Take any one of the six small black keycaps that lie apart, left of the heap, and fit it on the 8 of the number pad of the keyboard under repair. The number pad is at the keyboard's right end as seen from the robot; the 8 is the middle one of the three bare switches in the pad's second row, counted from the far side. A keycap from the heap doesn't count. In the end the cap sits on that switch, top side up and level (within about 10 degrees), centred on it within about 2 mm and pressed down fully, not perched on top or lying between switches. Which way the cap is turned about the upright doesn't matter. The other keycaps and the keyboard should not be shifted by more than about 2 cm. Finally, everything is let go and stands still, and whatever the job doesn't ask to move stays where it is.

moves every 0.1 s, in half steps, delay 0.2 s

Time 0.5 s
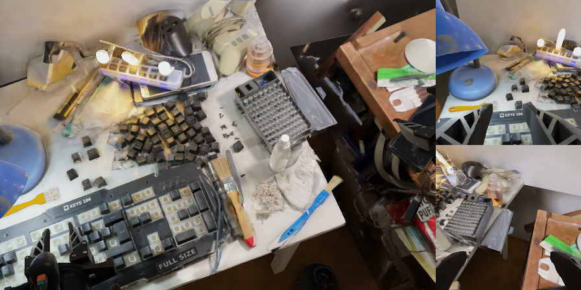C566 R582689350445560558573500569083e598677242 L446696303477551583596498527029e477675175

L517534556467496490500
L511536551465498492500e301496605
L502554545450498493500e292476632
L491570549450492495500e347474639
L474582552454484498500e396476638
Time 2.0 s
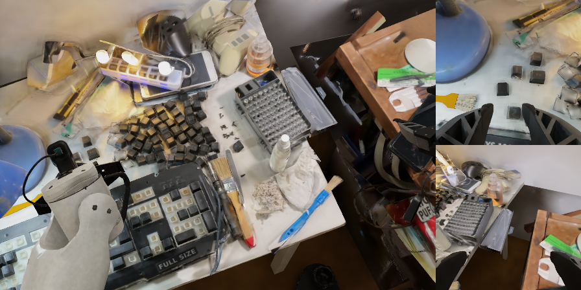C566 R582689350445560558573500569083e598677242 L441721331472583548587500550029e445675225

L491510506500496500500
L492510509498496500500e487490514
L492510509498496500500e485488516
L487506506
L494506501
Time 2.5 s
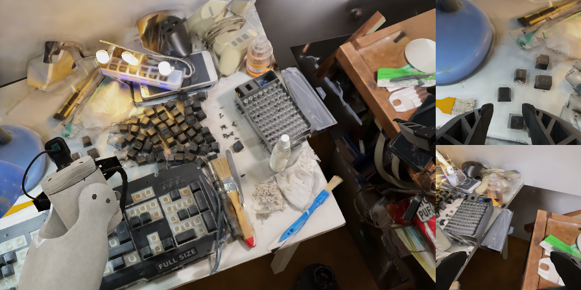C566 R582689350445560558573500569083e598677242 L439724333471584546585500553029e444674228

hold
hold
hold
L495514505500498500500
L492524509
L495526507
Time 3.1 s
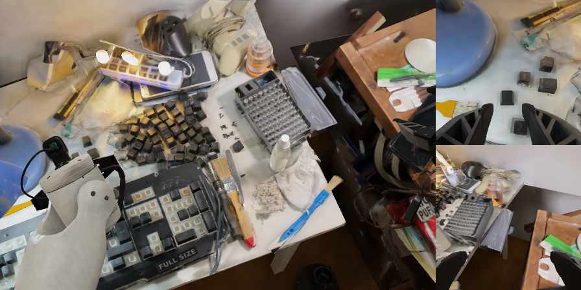C566 R582689350445560558573500569083e598677242 L438725334471584546584500554029e443673229

L497514506
L497510506
L497512508
L497514506
L497512508
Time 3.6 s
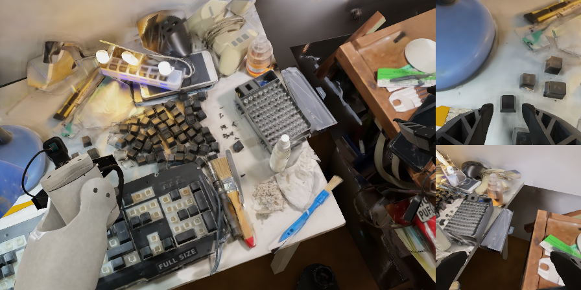C566 R582689350445560558573500569083e598677242 L437730336471584546584500554029e444673230

L497506506
L497506504
L499508504
L499508504
L499504504
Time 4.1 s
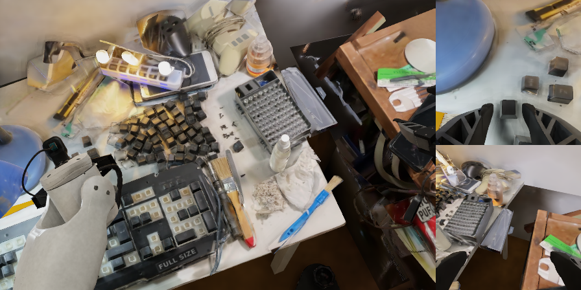C566 R582689350445560558573500569083e598677242 L436732337471584546584500554029e444672231

L500500502500498500471
L502500500500498500471
L502500500500500500486
L500500500500500500487
L500500500500500500487
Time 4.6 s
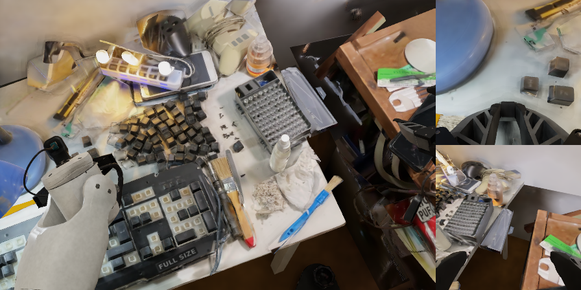C566 R582689350445560558573500569083e598677242 L436733337470584546584500554014e444672232

L500500500500500500487
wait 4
L500492500
L500484500
L514468502
L524456504
L555450502502504498490
L574448495504508501490
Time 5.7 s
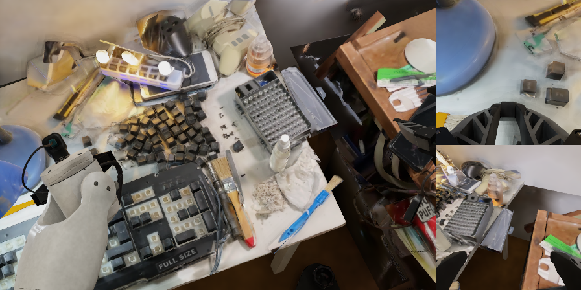C566 R582689350445560558573500569083e598677242 L438727337470584545584501555014e445673232

L581462488502508500490
L576476485502508498490
L559484486502508498490
L556492480502508500490
L564500473502508500490
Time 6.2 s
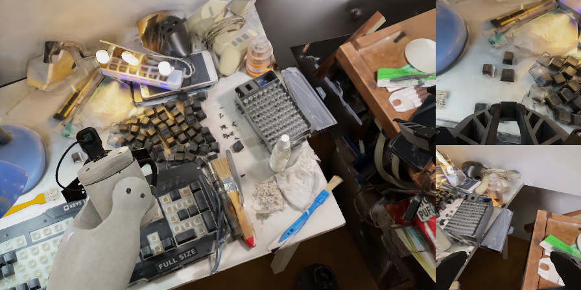C566 R582689350445560558573500569083e598677242 L455718335472583548587500550014e450676231

L560502472500508500490
L559500474500508500490
L564502471502508500490
L559504474502508500490
L553504477502506500490
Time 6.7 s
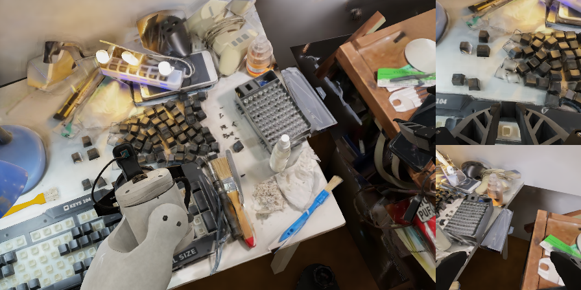C566 R582689350445560558573500569083e598677242 L470719328475582551590501544014e455678226

L549504478502506498490
L547506478500506498490e528512479
L535504484e532512481
L526504488500504498490
L518506493
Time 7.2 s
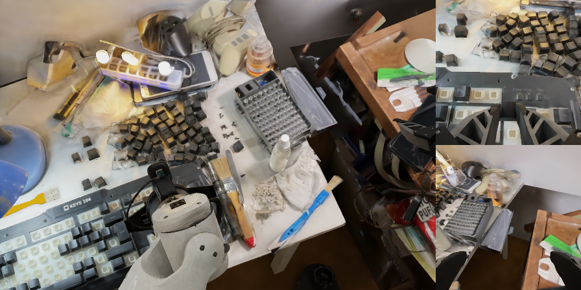C566 R582689350445560558573500569083e598677242 L481720322477582553592500539014e459681222

L518510493
L518512493
L515512495e524506488
L513510494e527508486
L514512492
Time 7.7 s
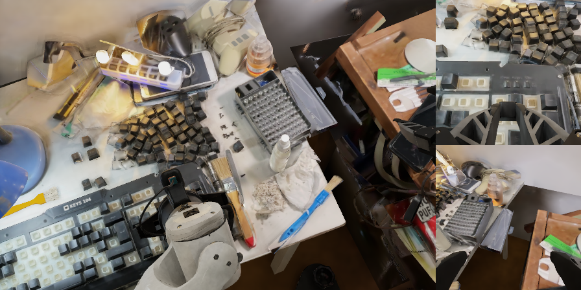C566 R582689350445560558573500569083e598677242 L485722322477581554592500538014e462682221

L511510494
L511506496
L507504497
hold
hold
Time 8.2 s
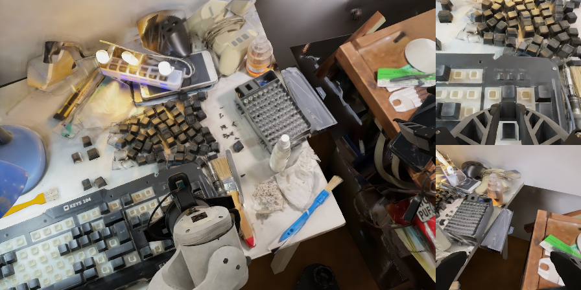C566 R582689350445560558573500569083e598677242 L487723320478581553592500539014e465682219

L502506500
L502510502
L500510500
L500508500
L500508500e516504491
L500508500e518504491
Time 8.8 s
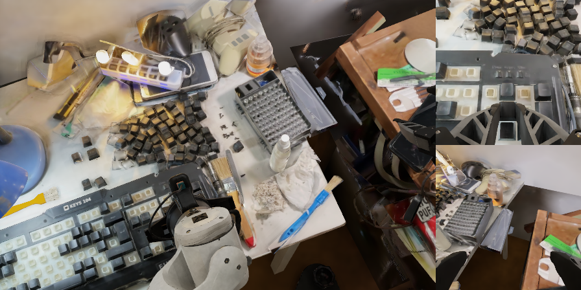C566 R582689350445560558573500569083e598677242 L487725321478582553592500538014e465682219

L502510498
L498508500
L498506500
L498506500
L500506500
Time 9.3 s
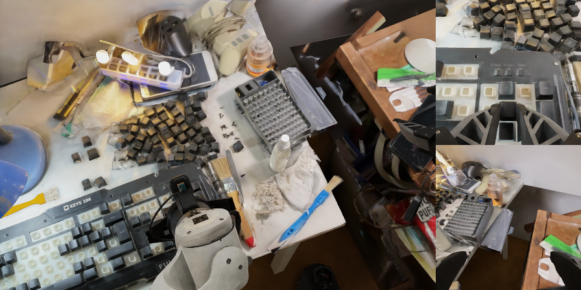C566 R582689350445560558573500569083e598677242 L487727321478582553592500538014e467683218

L500506500e514502492
L500506500e514502492
L501510496
L500506498
L500504498
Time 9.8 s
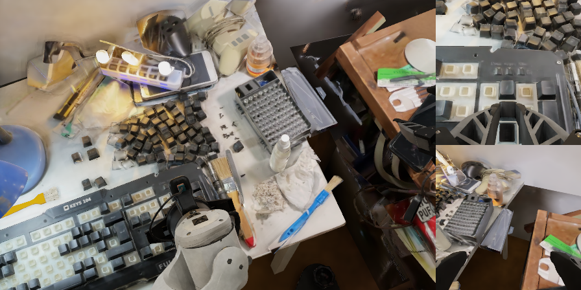C566 R582689350445560558573500569083e598677242 L487728321478581554592500538014e468683217

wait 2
L500498500500500500514
L500494500
L500494500500500500505
L502492500
L502484500
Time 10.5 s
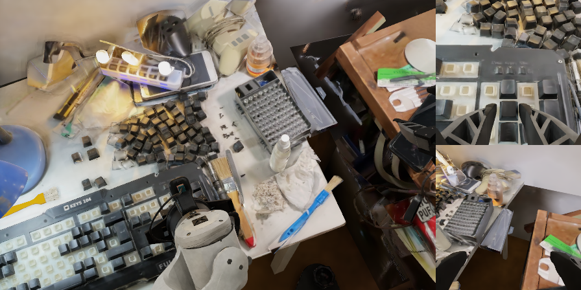C566 R582689350445560558573500569083e598677242 L487728321478582553592500538023e469683217

L502476500
L506464491500500500510
L509456481500500500510e527504483
L512456480502500498519e529504477
L510460477502500498514
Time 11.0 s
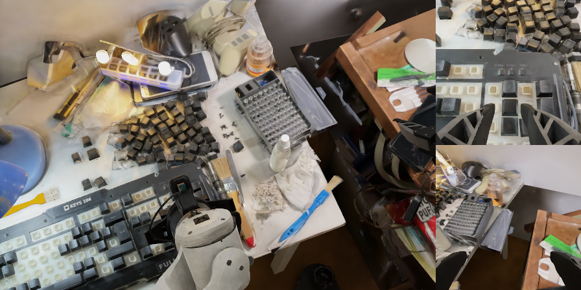C566 R582689350445560558573500569083e598677242 L488722318477582553592501538031e470683216

L506476489502500500507
L504490499
L500496500
L500496502
L500496502
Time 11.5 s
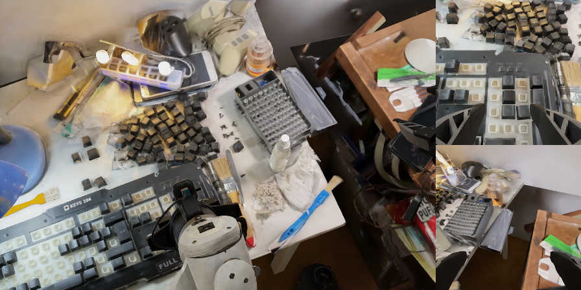C566 R582689350445560558573500569083e598677242 L489717316478582553592500538044e474684213

L500496502
hold
hold
hold
hold
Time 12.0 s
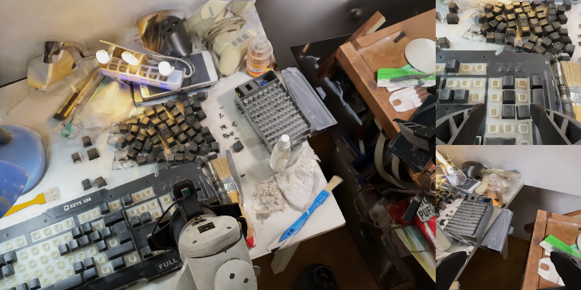C566 R582689350445560558573500569083e598677242 L489717316478581554592500538044e474684213

hold
hold
hold
hold
hold
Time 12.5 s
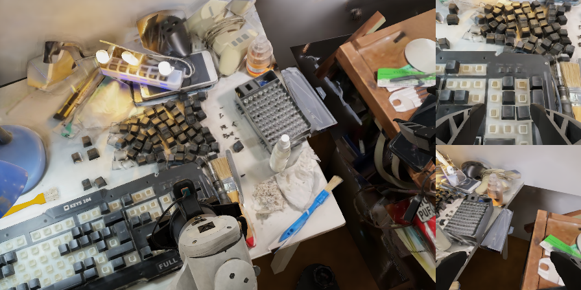C566 R582689350445560558573500569083e598677242 L489717316478581554592500538044e474684213

done
